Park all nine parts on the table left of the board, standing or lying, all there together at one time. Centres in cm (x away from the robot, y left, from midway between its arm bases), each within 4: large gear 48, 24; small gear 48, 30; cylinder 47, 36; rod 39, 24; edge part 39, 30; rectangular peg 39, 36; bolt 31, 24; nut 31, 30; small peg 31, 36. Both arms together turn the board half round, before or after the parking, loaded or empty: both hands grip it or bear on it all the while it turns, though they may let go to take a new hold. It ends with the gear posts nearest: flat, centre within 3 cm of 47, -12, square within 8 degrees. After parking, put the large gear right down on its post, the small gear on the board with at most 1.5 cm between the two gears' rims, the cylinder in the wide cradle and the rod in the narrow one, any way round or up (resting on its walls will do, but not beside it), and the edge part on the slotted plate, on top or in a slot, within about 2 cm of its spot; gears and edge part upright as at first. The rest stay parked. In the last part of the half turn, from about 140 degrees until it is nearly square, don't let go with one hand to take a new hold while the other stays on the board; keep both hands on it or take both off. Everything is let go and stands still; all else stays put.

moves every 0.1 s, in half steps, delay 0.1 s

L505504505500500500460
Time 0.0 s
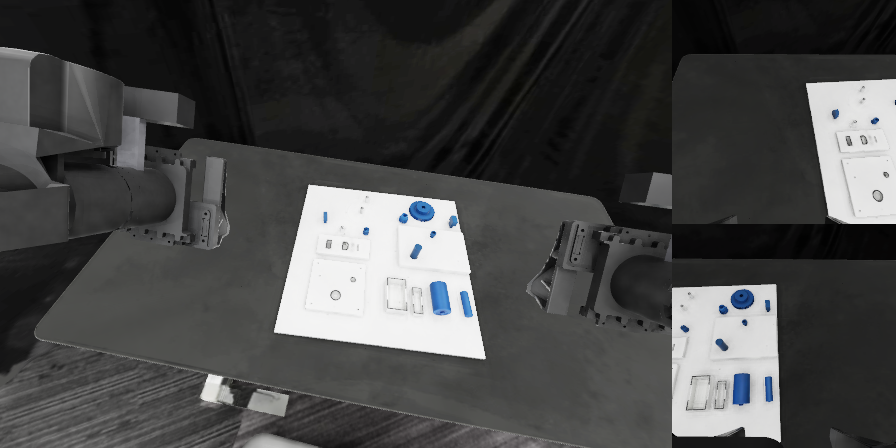C552 R576588291511571570599499485074 L456585312513569571598499482074

L510510511498498499460
L534532538496494499474
L558556563492490500500
L587586593488486499510
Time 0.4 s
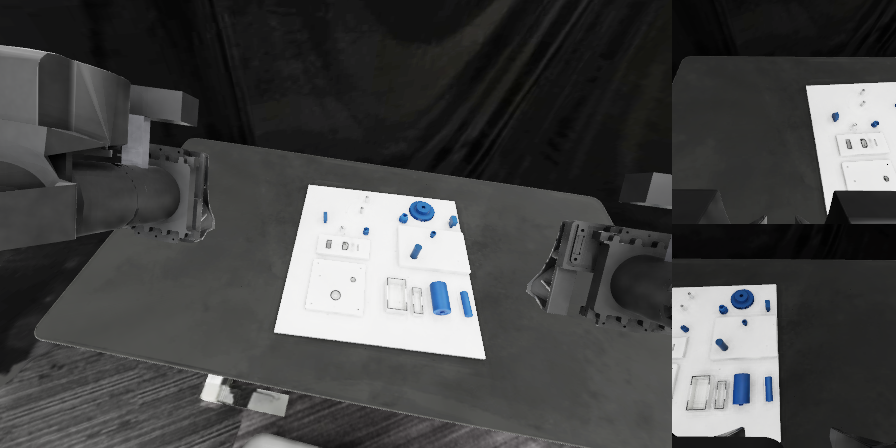C552 R576588291511571570599499485074 L460587316513569571598499482037

L598602608486480498500
L600602617488474497500
L600594623491472496500
L600588623493470496500
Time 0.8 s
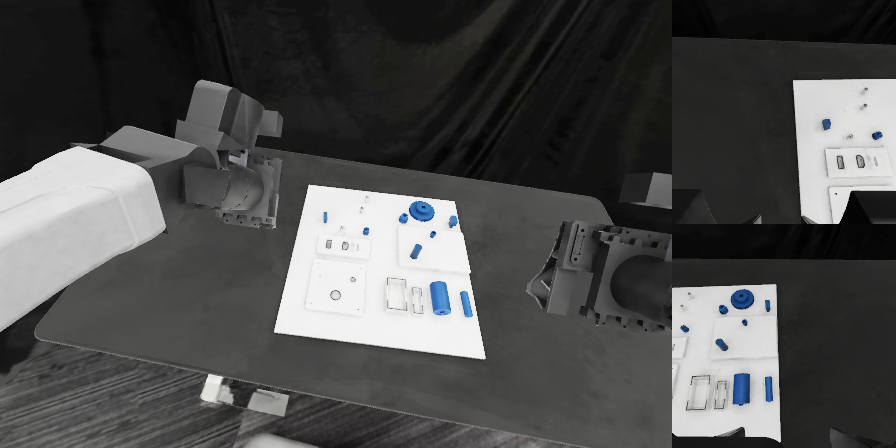C552 R576588291511571570599499485074 L477604332508577564599499489033

L601592619493472496500
L597594606490474497500
L588600591488476499500
L558586554485480500500
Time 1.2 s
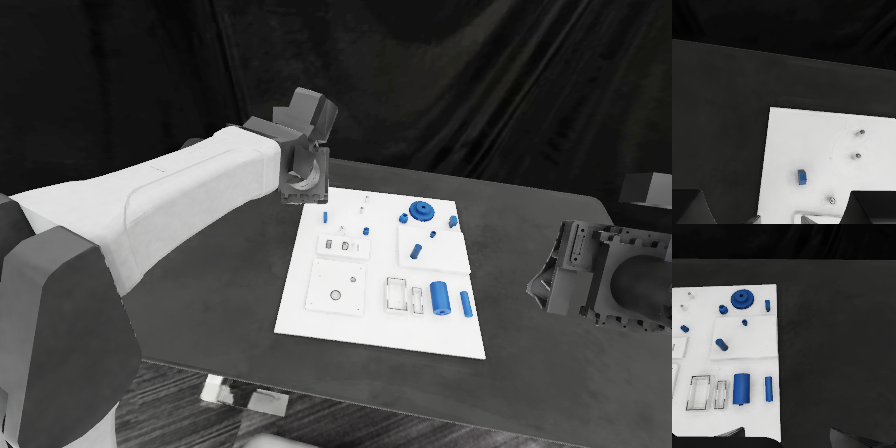C552 R576588291511571570599499485074 L497616356505576565600494500033

L530574520483484504500
L501558490481488508500
L492544481483492508500
L491544477483494508500
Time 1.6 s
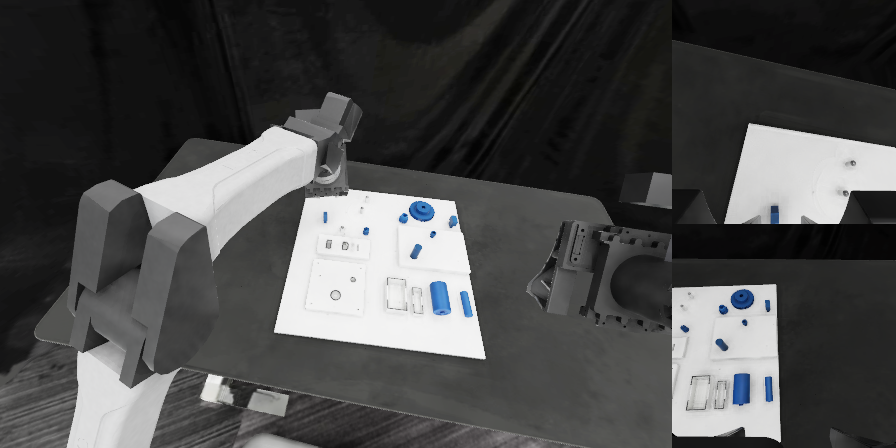C552 R576588291511571570599499485074 L500618360503576565600493504033

L491546477483496508500
L493546478483496508500
L493550478483498508500
L493546480485498509500
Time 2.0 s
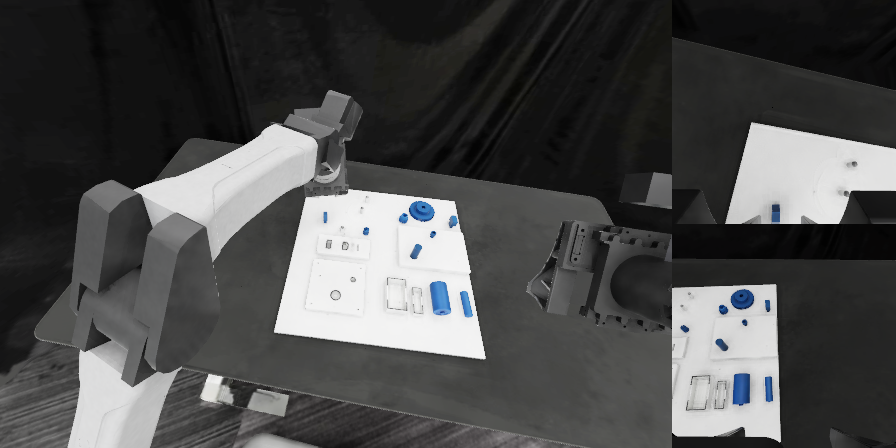C552 R576588291511571570599499485074 L499621359501579562600494506033

L494534482490500506500
L499514489
hold
hold
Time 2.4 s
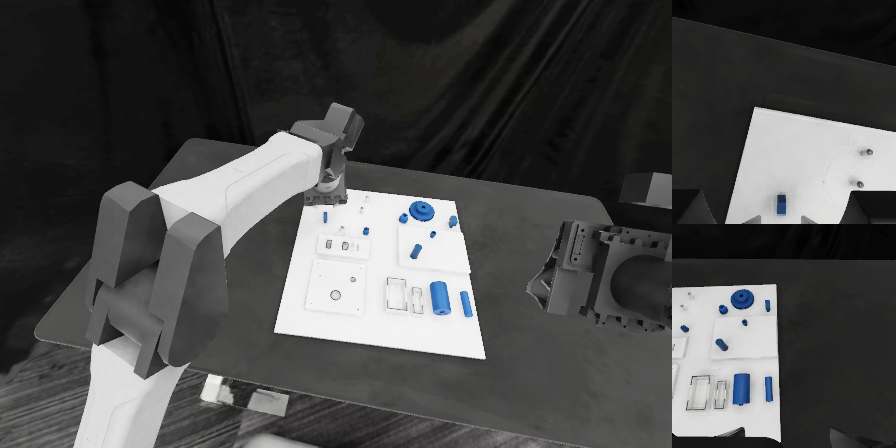C552 R576588291511571570599499485074 L499624357499581559600497506033

hold
hold
L499494502
L503490505
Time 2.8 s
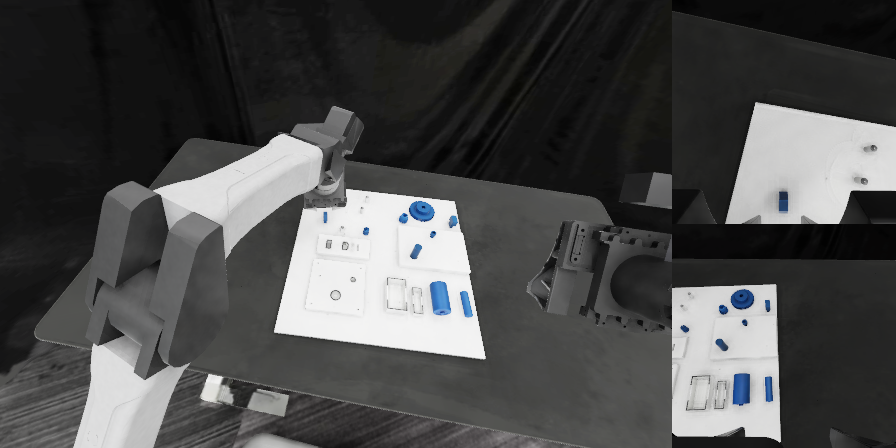C552 R576588291511571570599499485074 L498626356498582558600498506033

L502488507
L502486507
L502486507
L505492514
L508498519507500498500
L509516523506502502500
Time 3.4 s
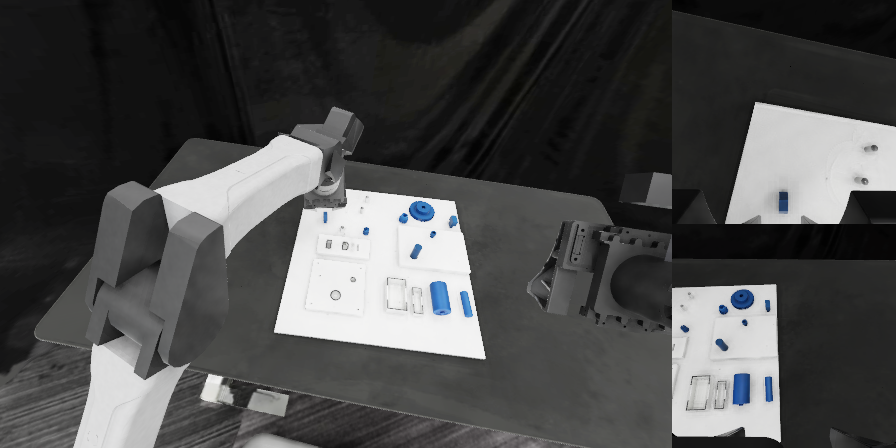C552 R576588291511571570599499485074 L499625357499581558600497506033

L509534527505502505500
L508548527502502507500
L508560525500502508500
L504556516496504507500
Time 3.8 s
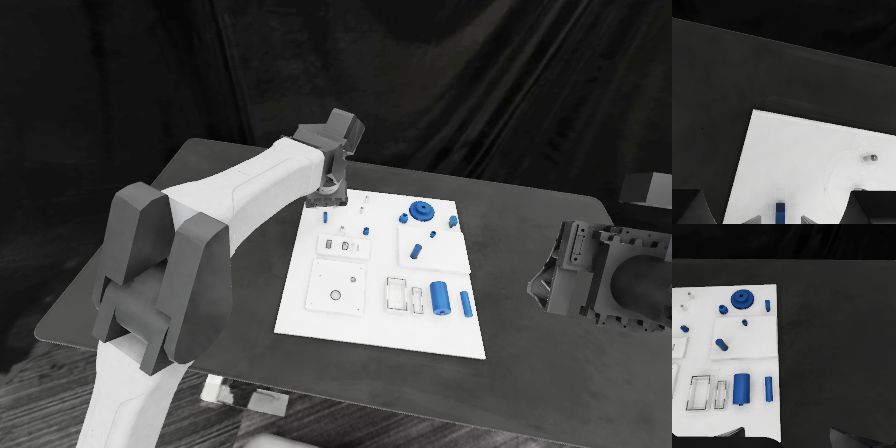C552 R576588291511571570599499485074 L499629359497580560600498507033

L502544509496504507500
L502524509499504504500
L503516511
L503516511
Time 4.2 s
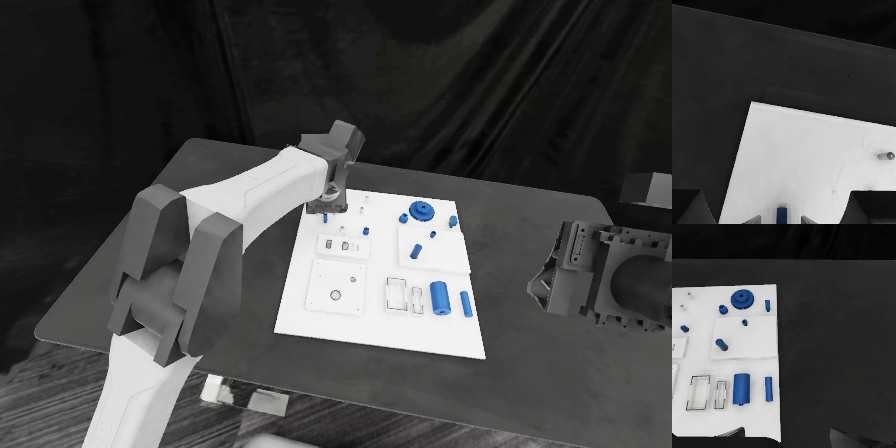C552 R576588291511571570599499485074 L499632359496581559600499507033

L504516509
L502516509
L502516509
L502516509
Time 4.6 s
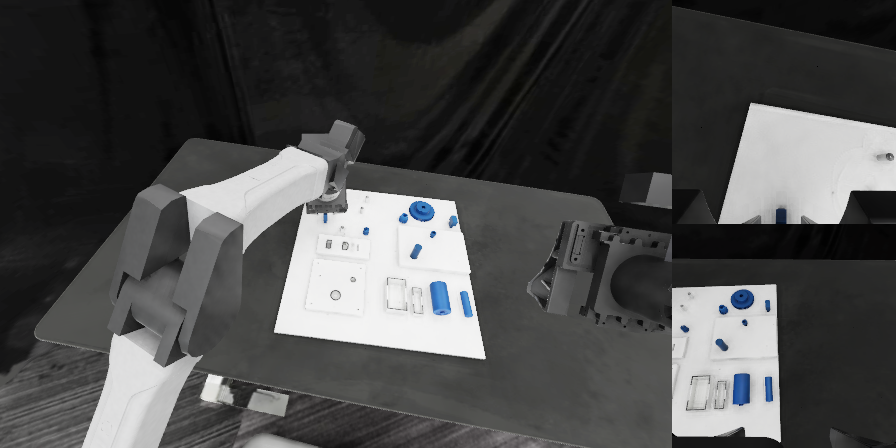C552 R576588291511571570599499485074 L499633360497581559600500506033

L503512505
L501506502
hold
L501496502
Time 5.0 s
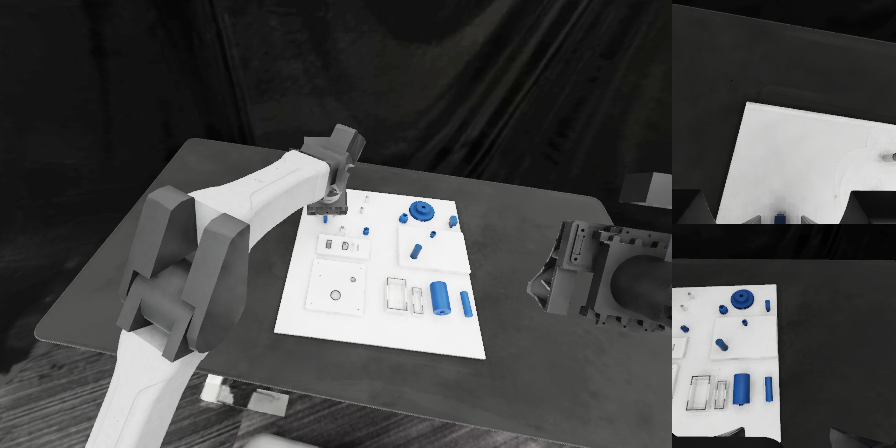C552 R576588291511571570599499485074 L499635360496581558600501505033

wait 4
L499502498
L499504496
L498508493
L498510493
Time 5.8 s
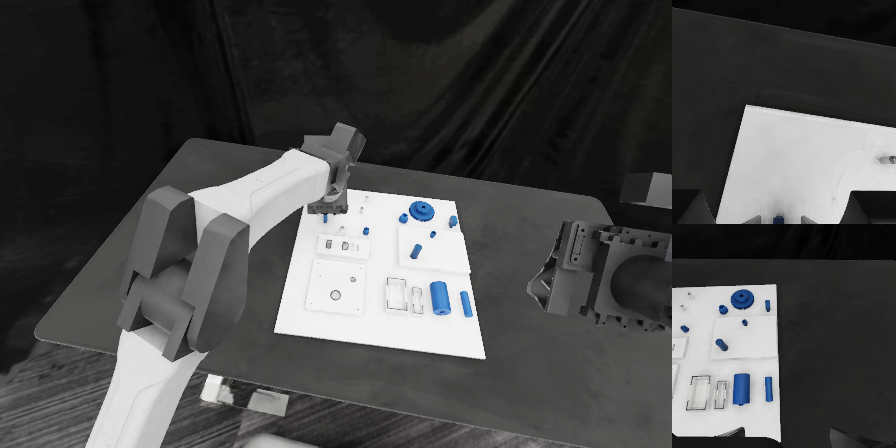C552 R576588291511571570599499485074 L500634361497581559600500505033

L496512491
L495510488
L495508488
L495506488
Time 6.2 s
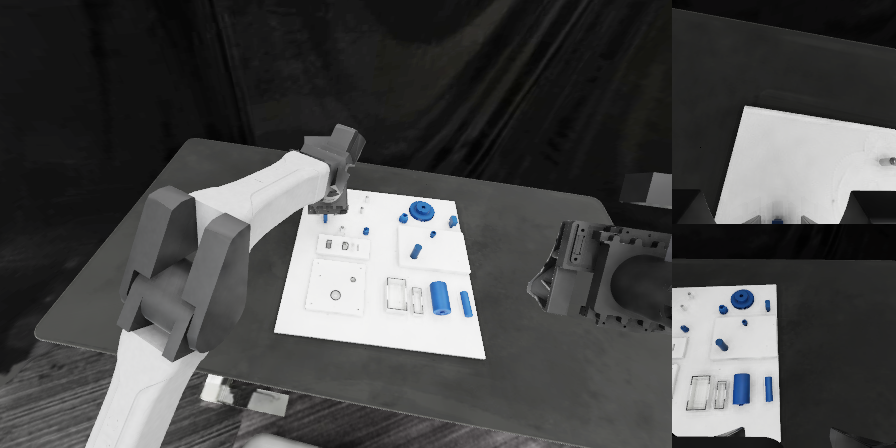C552 R576588291511571570599499485074 L500635361497580559600500505033

L495506488
L496502491
L499492496
L501490498
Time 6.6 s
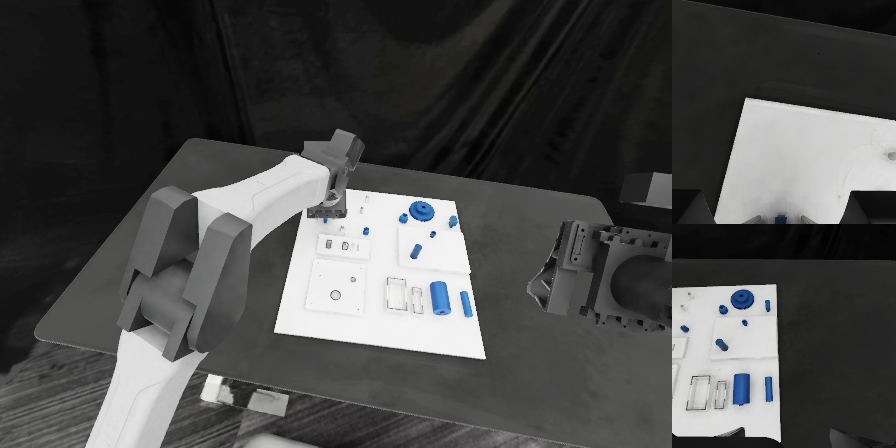C552 R576588291511571570599499485074 L499637359496581558600501505033

L501488498
L501490498
L501490498
L501490498
L501490498
L501490498
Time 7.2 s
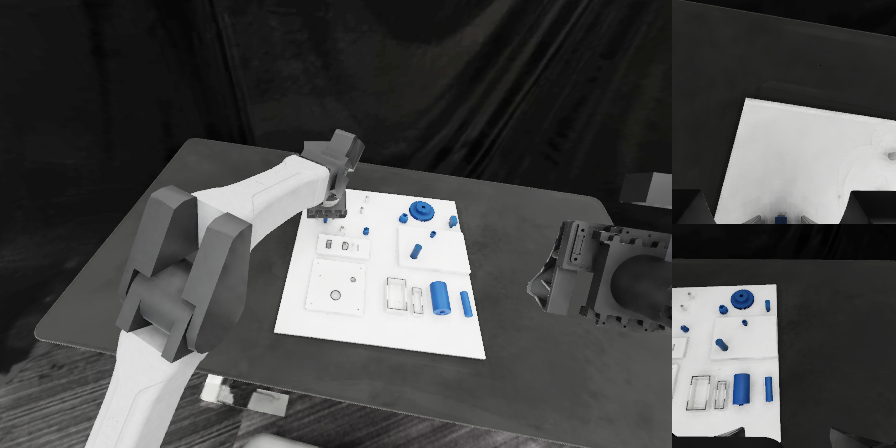C552 R576588291511571570599499485074 L499637359496581558600501505033

L501490498
L500490500500500500466
L500492500500500500466
L500494500500500500480
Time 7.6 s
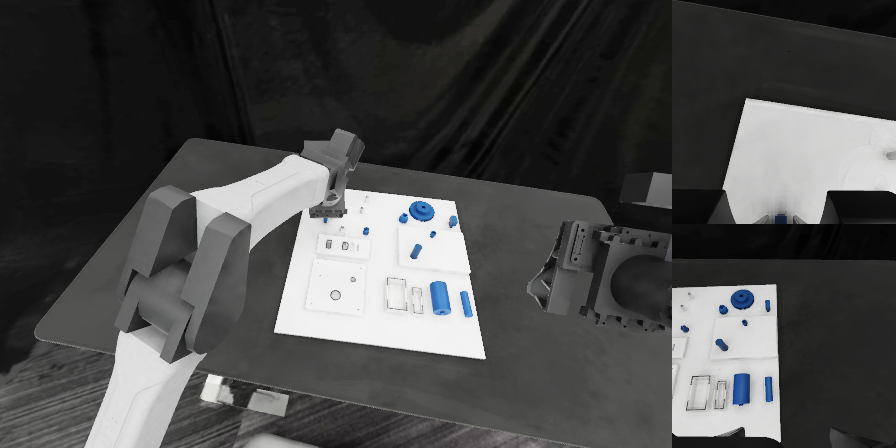C552 R576588291511571570599499485074 L499637359496581559600501505007

L500496500498500499494
L500496500498500499494
L500494500500500500494
L499482498
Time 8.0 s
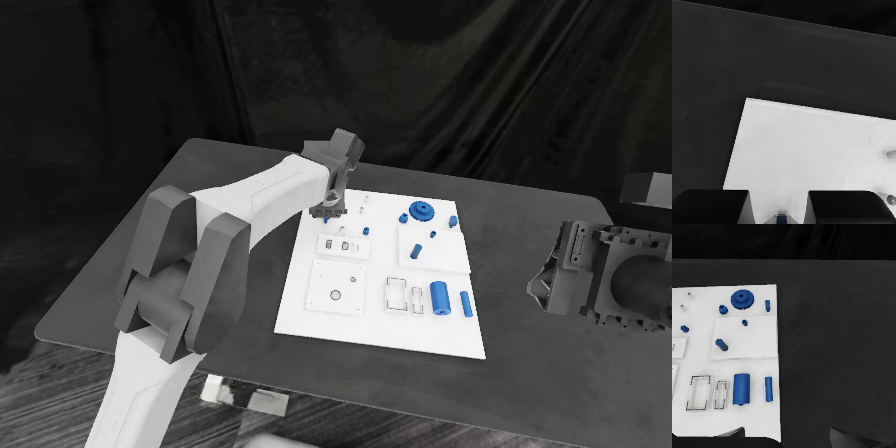C552 R576588291511571570599499485074 L499637359496581558600501505007

L499468498
L494428490
L491392485
L468392479
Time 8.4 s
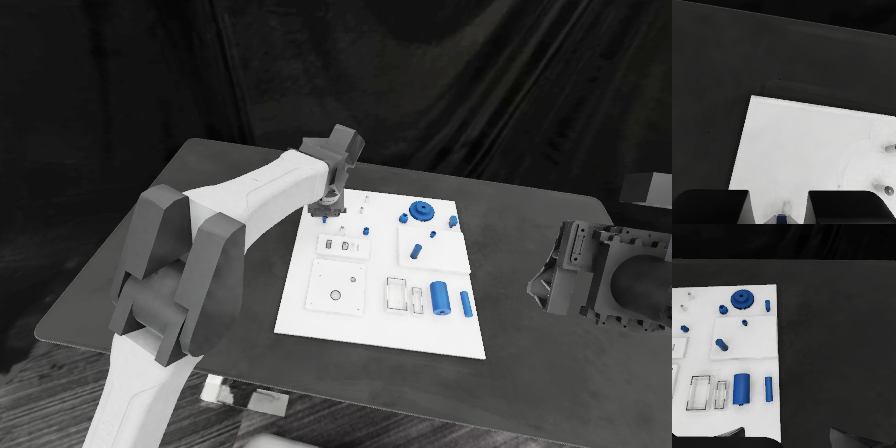C552 R576588291511571570599499485074 L498631357495582557600502505007

L447408474
L399454459500496500494
L357504446493496502494
L326534447491494504494
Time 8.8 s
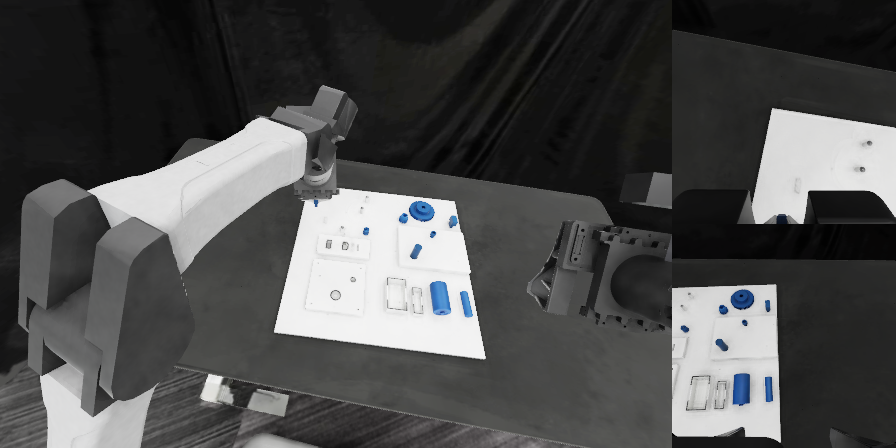C552 R576588291511571570599499485074 L483615347494581558600502508007

L321534456
L333516465505500497494
L346502470512504495494
L350496473514504495494
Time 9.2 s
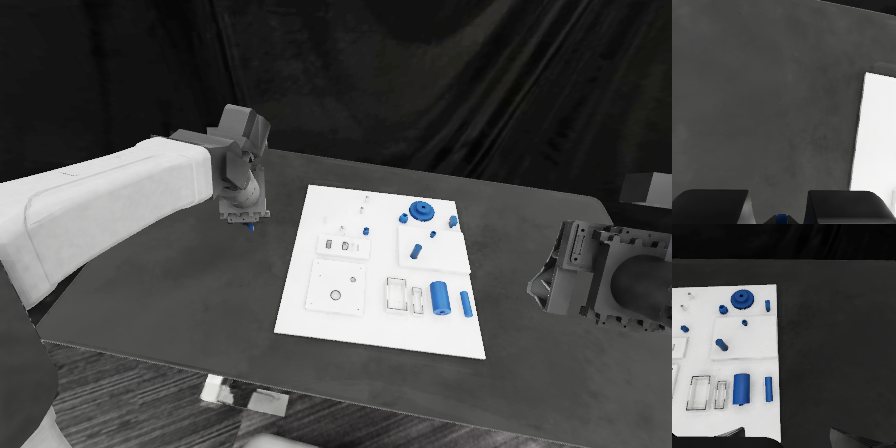C552 R576588291511571570599499485074 L452618335488584553599504515007

L350500471514506495494
L370520475509508496494
L392538478507510498494
L439572495505512497494
